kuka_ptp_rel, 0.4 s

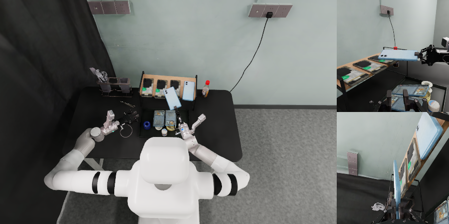R joints 21 35 -56 -109 105 -34 -12, 517 -63 202, 95 31 0, 8 -26 -96, 5. L joints -17 66 42 -90 -62 -23 -37, 467 190 199, 55 -83 1, -83 -55 0, 21. Camera -173 -7 1263, 53 -1 -85, 1 -100 1

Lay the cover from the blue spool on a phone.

R: PTP_REL {A1 1.33, A2 -15.21, A3 1.98, A4 11.80, A5 0.16, A6 -10.19, A7 0.70}
R: GRIP(0.0)
L: PTP_REL {A1 2.05, A2 1.55, A3 -0.53, A4 -2.62, A5 0.33, A6 -0.56, A7 7.20}
L: GRIP(21.7)
